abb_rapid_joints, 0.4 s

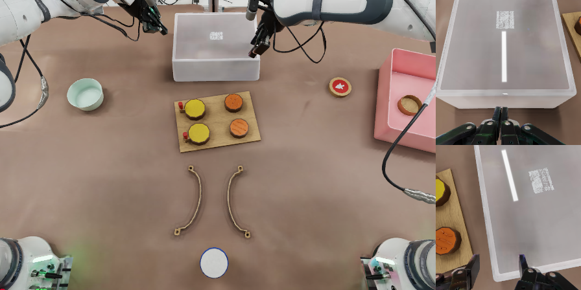R joints 8 44 24 -82 4 132 -57, 658 -128 141, -2 36 -93, 99 -14 -7, 50. L joints -9 58 -16 -59 -17 124 82, 745 183 127, 1 -50 -87, -100 -1 -1, 0. Camera 19 -15 867, 37 1 -93, 0 -100 0
T_ROB_R: MoveAbsJ [7.5,43.8,23.9,-81.9,3.5,132.5,-57.4], vmax, fine, tool0;
T_ROB_R: g_MoveTo 50.5;
T_ROB_L: MoveAbsJ [-9.3,57.8,-16.5,-58.8,-17.2,124.1,81.8], vmax, fine, tool0;
T_ROB_L: g_MoveTo 0.0;

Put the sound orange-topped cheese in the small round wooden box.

T_ROB_R: MoveAbsJ [25.1,34.0,14.3,-95.2,-6.2,134.3,-24.2], vmax, fine, tool0;
T_ROB_R: g_MoveTo 84.6;
T_ROB_L: MoveAbsJ [-9.3,56.4,-16.1,-60.6,-17.2,124.3,80.7], vmax, fine, tool0;
